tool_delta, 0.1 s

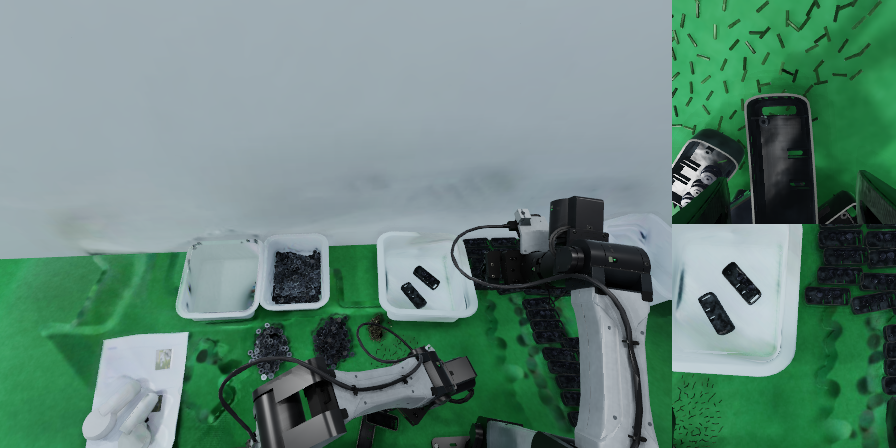R 336 577 344, -3 87 49, 100 1 3, 98. L 131 835 176, -10 98 15, 70 18 -69, 58. Camera 884, 0 78 63, 100 1 0

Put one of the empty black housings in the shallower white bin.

R500500500500500500501 L498496516502496500501
